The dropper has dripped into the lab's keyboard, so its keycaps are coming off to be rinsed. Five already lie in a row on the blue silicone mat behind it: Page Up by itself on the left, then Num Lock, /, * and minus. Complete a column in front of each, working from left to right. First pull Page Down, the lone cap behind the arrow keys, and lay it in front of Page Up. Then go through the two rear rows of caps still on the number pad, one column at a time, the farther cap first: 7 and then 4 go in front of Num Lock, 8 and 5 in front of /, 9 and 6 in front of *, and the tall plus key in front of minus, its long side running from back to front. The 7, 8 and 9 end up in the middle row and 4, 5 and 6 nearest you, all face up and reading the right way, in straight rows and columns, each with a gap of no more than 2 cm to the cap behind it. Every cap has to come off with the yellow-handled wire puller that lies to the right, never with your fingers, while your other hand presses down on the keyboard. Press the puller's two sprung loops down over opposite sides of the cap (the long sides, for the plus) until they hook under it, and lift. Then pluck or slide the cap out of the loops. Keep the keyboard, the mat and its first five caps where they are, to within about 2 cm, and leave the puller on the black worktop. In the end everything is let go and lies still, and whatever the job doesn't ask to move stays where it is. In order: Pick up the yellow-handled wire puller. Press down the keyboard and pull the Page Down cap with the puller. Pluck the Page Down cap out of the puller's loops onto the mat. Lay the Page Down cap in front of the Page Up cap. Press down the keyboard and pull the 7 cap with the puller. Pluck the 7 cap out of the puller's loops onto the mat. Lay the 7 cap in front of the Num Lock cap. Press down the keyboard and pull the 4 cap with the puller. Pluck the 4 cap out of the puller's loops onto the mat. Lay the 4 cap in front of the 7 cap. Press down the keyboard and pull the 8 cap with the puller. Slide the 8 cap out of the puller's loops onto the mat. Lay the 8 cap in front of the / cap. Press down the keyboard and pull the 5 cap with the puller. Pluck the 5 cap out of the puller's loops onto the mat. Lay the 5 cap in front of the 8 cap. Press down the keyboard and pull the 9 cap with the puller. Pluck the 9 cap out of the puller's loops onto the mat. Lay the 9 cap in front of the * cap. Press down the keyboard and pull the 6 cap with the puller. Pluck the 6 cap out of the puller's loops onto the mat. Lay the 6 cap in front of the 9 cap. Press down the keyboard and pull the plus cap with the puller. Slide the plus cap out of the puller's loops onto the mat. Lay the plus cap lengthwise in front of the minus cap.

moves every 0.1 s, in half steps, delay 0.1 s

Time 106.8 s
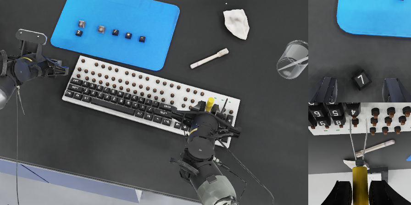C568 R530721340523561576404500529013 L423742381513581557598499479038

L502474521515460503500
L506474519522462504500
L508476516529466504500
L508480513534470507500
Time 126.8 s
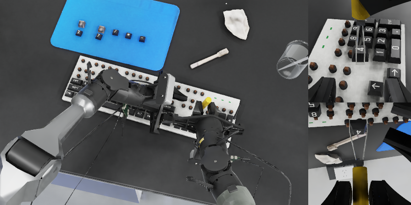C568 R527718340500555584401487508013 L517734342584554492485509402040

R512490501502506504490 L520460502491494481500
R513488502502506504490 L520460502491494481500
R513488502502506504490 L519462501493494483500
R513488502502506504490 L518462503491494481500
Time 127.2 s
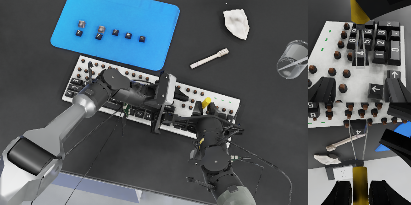C568 R527718340499555584401486508013 L518734342584553491484509402040

R513488502502506504490 L518462503491494481500
R513490502500506503490 L518460503490492483500
R513490502500506503490 L518460503493492483500
R513488502503506502490 L518460503493492483500
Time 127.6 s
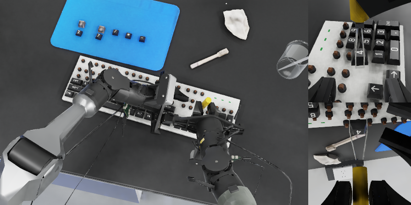C568 R527718340499555584401486508013 L518735342584553491484509402040

R512488504502506504490 L518460503493492483500
R512488504502508504490 L518460503491492481500
R510488503502508504490 L516460505491492481500
R512488504502508504490 L516460505493492483500
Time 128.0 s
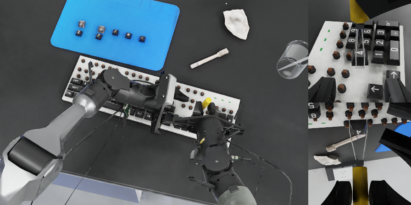C568 R527718340499555583401486508013 L518735342584553491483509402040

R512488504503506502490 L516460505492492484500
R512488504503506502490 L516460505492492484500
R512486504503506502490 L516460505492492484500
R510488503502508504490 L516460505493492483500
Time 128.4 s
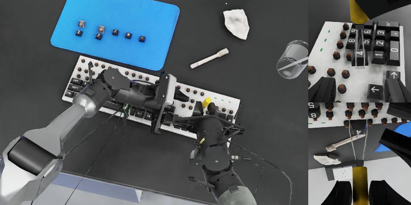C568 R527718340498555584401486507013 L518734342584553491483509402040

R510488503502508504490 L516460505493492483500
R512488504502508504490 L516460505493492483500
R512488504503506502490 L516460505492492484500
R510488503503506502490 L516460505492492484500
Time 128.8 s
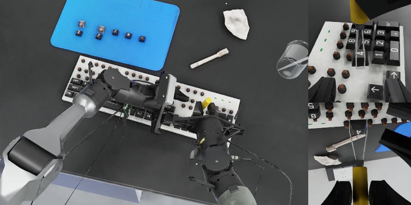C568 R527718340499555584401486508013 L518734342584553491483509402040

R512488504503506502490 L516460505493492483500
R512488504502508504490 L516460505493492483500
R512488501502508504490 L516460505493492483500
R512488501502506504490 L529460501488490476500
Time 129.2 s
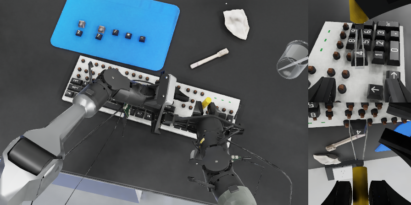C568 R527718340498555584401486507013 L518734342584553491483509402040

R512488504502506504490 L541460498483486468500
R512488504502508504490 L548462498483486468500
R512488504503508502490 L550466499484488474500
R512488504503506502490 L545470503488490479500
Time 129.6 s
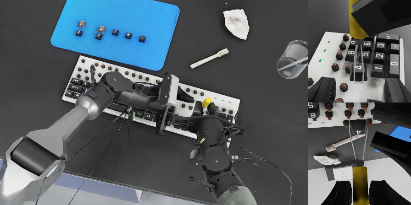C568 R527718340498555584401486508013 L522734341588547491486507401040

R513488502503506502490 L543464506491490481500
R513490502502506501490 L534458507491490481500
R512490501500508503490 L524456508490490483500
R513490502502508504490 L517456510490490483461
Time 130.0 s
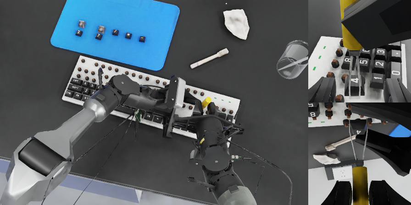C568 R527718340498555584401486507013 L526735340588546490485507401040

R512488504502508504490 L515458511490490483461
R512488504503508502490 L515458511490490483476
R512488504503506502490 L514460508490490483485
R512488504502508504490 L514460508490490483485
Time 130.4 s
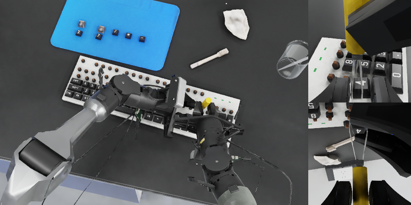C568 R527718340498555584401486507013 L526735340588546491486507401016

R512488504503506502490 L514460508490490483485
R512466501502506504490 L514462508490490483490
R511442495503506507490 L514464508490490483490
R509418494504504505490 L511468508492492484490
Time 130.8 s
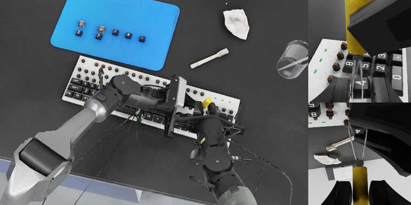C568 R527718340499555583401486508013 L527734340589545491487506401016

R508398496506504509490 L507474510492492487490
R508384499510506510490 L503482512493492490490
R504376501515504511490 L502492514493490493490
R502420501510502510490 L479480515494492491490
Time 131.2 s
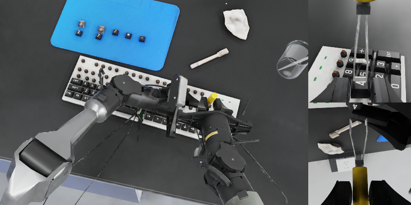C568 R529705339500554584402485510013 L528733340590543491487506401016

R499462502504500508490 L458468517493492490490
R498482503503500507490 L436460523493488490490
R496484505503500507490 L424452534493484490490
R495482506504500508490 L424454534494484491490
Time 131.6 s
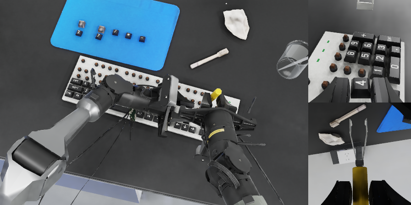C568 R530700338501554584402485511013 L520734342589545493490504401016

R494482508504498508490 L425460535493482493490
R493482507507498507490 L424466537492480494490
R493482507507498507490 L426470538490478493490
R493482507507498507490 L446472530491482491490
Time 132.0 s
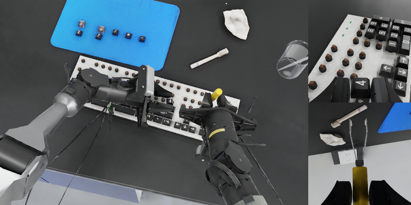C568 R530700338502554584402485512013 L506732348588547500499502400016

R494490508504500505490 L445474532493480493490
R499496509502502504490 L439474533492480494490
R500500510500502503490 L429476540491476496490
R497500510 L445476535492478494490
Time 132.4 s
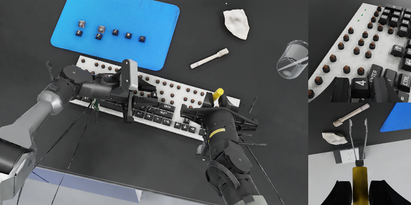C568 R531700338503554584402486513013 L496731352587550506506501400016

R501512516498504499490 L441478537492478494490
R506526519495508496490 L437478539492476494490
R509534521495512494490 L428478542492474494490
R503526517495508496490 L444480533492478494490
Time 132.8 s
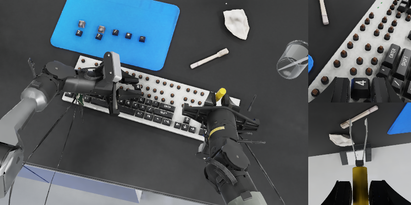C568 R533703339509556582402489518013 L485731357584552513515500401016

R503526517497508498490 L441480537492478494490
R504526518496508495490 L436480538492476494490
R509532519495510494490 L430480543492474494490
R505526516496508495490 L445478535495478494490
